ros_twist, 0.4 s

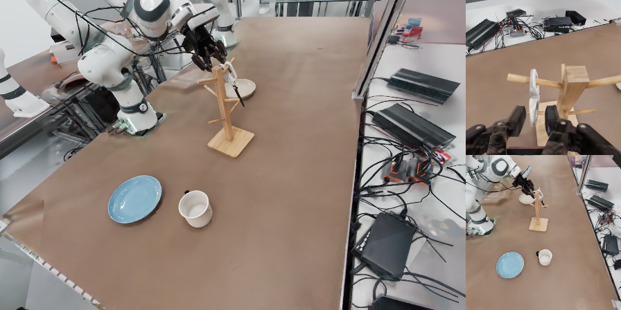R 471 87 286, 62 -18 -76, -30 -95 -1, 28. Camera 840 -533 644, -35 56 -75, 90 41 -12

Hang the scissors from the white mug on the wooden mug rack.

twist: {linear: {x: -0.044, y: 0.016, z: 0.062}, angular: {x: 0.00, y: 0.00, z: 0.00}}
gripper: {position: 0.062}
